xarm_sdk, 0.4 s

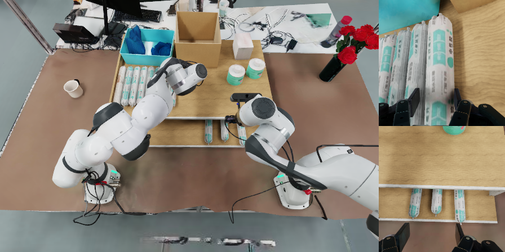R 194 -182 353, 37 1 -93, 3 -100 0, 70. L 526 151 202, 41 46 -79, 2 -87 -49, 53. Camera -279 26 1223, 45 2 -89, 2 -100 -1
right.set_servo_cartesian([194.3, -182.3, 352.8, 179.9, -21.8, 1.8])
right.set_gripper_position(671)
left.set_servo_cartesian([526.2, 151.4, 201.5, -148.1, -21.2, -11.4])
left.set_gripper_position(509)

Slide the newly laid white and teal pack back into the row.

right.set_servo_cartesian([194.1, -182.6, 352.8, 179.9, -21.8, 1.7])
right.set_gripper_position(677)
left.set_servo_cartesian([524.8, 155.6, 199.7, -147.3, -20.7, -11.3])
left.set_gripper_position(506)
